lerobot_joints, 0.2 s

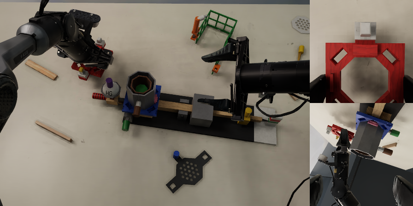R joints 5 86 -46 74 57 45, 297 -95 204, 28 81 -51, -94 12 -31, 86. L joints -12 119 -84 -7 40 13, 456 188 56, 30 -12 -95, -34 -94 1, 88. Camera -4 23 705, 44 -2 -90, -1 -100 1
{"right_j1.pos": 5.1, "right_j2.pos": 85.9, "right_j3.pos": -45.7, "right_j4.pos": 74.2, "right_j5.pos": 56.7, "right_j6.pos": 45.3, "right_grip.pos": 86, "left_j1.pos": -11.7, "left_j2.pos": 119.4, "left_j3.pos": -83.9, "left_j4.pos": -6.7, "left_j5.pos": 39.9, "left_j6.pos": 13.1, "left_grip.pos": 88}

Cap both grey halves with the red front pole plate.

{"right_j1.pos": 5.1, "right_j2.pos": 85.9, "right_j3.pos": -45.7, "right_j4.pos": 74.2, "right_j5.pos": 56.7, "right_j6.pos": 45.3, "right_grip.pos": 86, "left_j1.pos": -15.7, "left_j2.pos": 113.8, "left_j3.pos": -87.9, "left_j4.pos": -5.4, "left_j5.pos": 48.4, "left_j6.pos": 5.7, "left_grip.pos": 47}
